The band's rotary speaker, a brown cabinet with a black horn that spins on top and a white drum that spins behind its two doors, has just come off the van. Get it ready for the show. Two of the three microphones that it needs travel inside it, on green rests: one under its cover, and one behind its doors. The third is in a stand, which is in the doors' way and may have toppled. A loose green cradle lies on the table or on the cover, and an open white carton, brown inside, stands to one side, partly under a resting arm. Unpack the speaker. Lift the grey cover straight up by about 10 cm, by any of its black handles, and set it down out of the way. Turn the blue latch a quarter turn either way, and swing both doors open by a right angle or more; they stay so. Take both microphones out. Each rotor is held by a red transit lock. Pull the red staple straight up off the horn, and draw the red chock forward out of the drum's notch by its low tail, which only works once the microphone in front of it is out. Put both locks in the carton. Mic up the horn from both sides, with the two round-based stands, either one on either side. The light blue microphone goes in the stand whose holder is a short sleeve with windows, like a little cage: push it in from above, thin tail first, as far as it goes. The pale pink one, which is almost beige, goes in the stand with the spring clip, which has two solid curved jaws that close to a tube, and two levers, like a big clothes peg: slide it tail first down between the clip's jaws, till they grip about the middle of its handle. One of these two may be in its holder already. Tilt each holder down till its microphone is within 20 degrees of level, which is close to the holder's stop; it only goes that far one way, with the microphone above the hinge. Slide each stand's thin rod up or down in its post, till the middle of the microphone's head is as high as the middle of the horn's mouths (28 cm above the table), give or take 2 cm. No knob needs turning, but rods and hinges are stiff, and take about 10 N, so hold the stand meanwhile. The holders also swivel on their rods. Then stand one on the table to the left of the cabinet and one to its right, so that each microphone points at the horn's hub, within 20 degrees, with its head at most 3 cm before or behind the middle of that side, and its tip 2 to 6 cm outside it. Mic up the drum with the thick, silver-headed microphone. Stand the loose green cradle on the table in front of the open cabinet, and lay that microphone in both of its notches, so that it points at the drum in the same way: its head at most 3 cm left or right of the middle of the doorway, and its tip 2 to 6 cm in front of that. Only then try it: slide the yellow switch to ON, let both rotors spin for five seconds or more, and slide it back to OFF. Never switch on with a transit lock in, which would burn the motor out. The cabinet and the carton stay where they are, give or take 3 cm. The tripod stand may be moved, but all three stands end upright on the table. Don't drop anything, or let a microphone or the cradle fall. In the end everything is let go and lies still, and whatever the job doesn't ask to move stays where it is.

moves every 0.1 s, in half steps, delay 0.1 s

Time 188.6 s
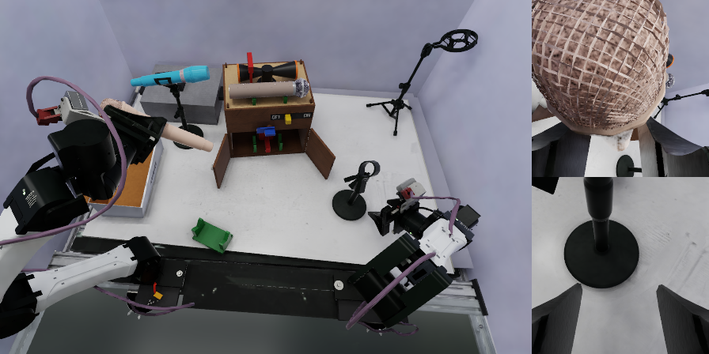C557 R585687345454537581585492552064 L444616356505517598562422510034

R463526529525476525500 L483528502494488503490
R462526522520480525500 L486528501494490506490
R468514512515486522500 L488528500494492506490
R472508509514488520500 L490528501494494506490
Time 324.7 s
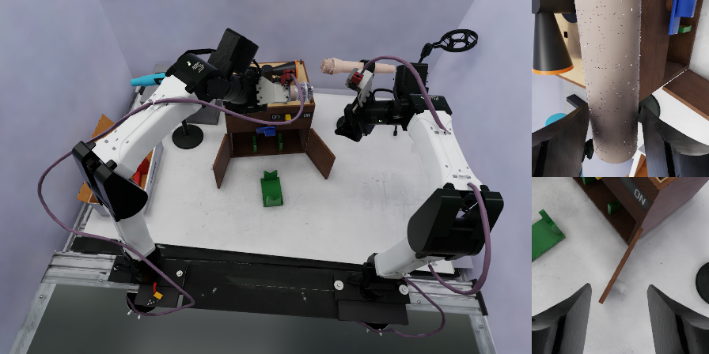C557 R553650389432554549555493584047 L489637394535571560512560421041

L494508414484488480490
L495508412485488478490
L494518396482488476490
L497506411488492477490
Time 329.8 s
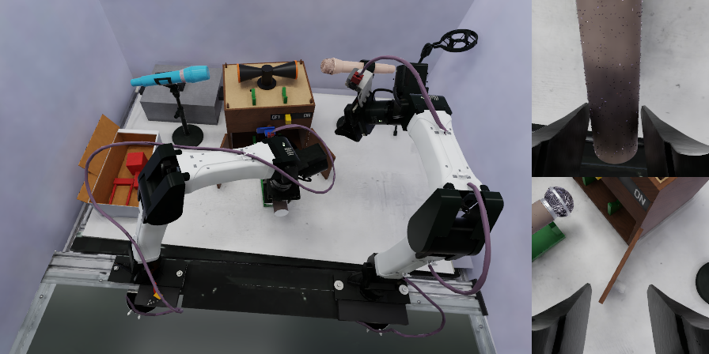C557 R553650389432554549555493584047 L514688350499593538599497510041

L483482506506498506490
L483482506506498506490
L483484506507498504490
L482486504506498506490
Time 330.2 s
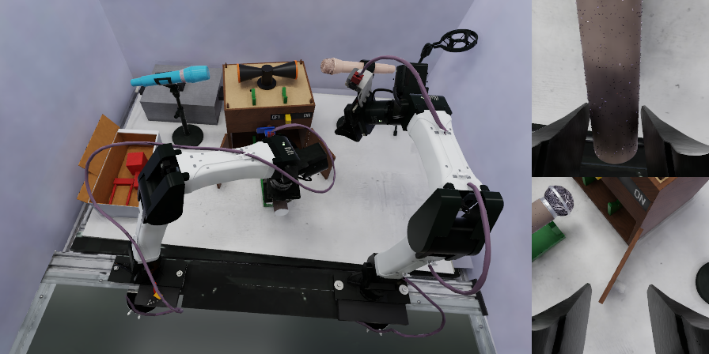C557 R553650389432554549555493584047 L514687350499593538599497510041

L482486504506498506490
L481486505506498506490
L482486504506498506490
L482486504506498506490
L482486504506498506490
L482486504506498506490
L482488504506498506490
L482488504506498506490
L487488502505498503490
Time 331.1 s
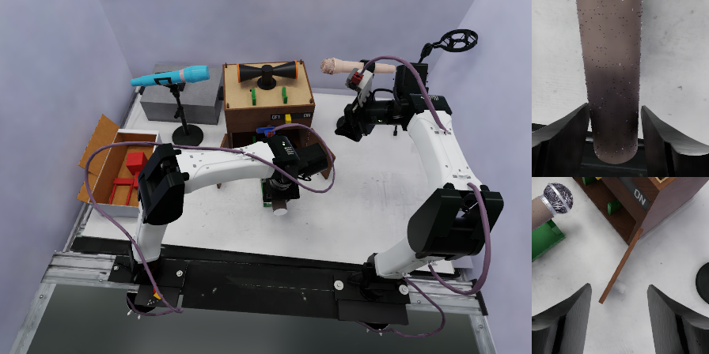C557 R553650389432554549555493584047 L513687350498592539599498510041

L490488501
L493488501
L493488501
L493488501
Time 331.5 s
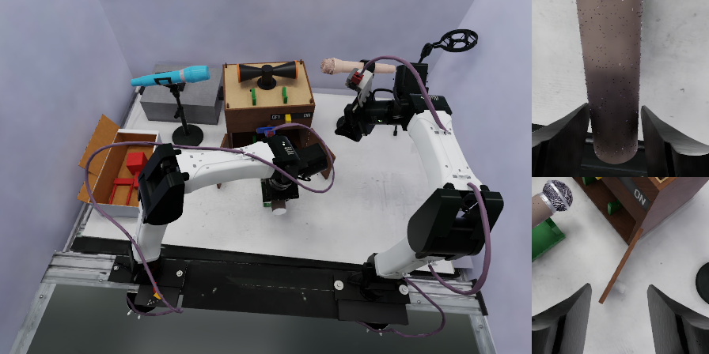C557 R553650389432554549555493584047 L512687351497592539599499510041

L494500499
L494512499
L494524499
L494536499
L497528498
L500526500
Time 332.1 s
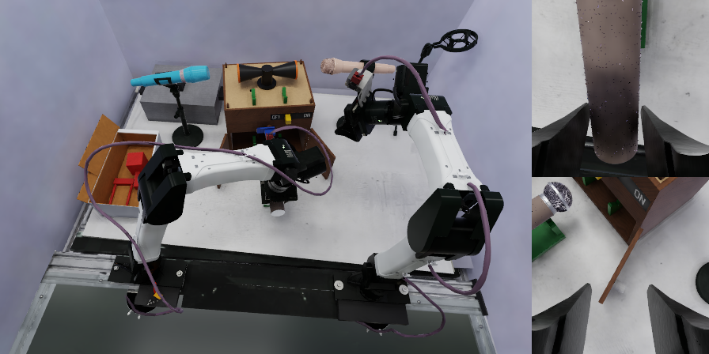C557 R553650389432554549555493584047 L511689350495592539599500511041

L503522502
L500524500
L498524499
L498524499
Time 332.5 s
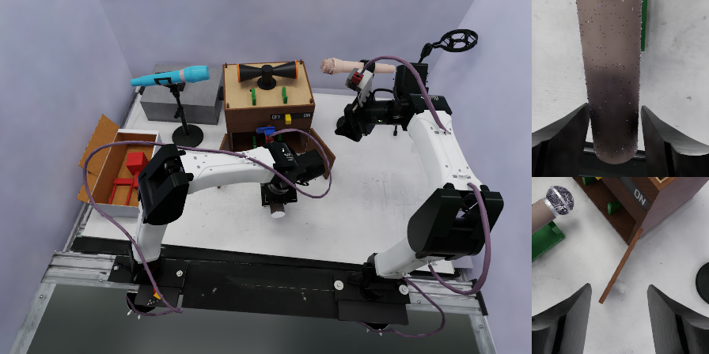C557 R553650389432554549555493584047 L512692351496592540599500511041

L498522499
L498524499
L497526498
L497526498
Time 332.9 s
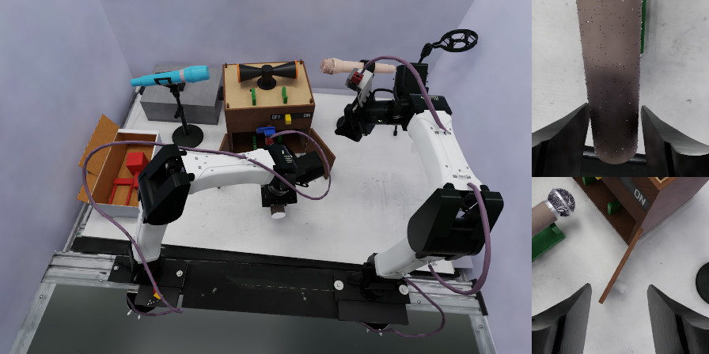C557 R553650389432554549555493584047 L512694351497592540599499511041

L495522497
L497516498
L497516498
L495516497
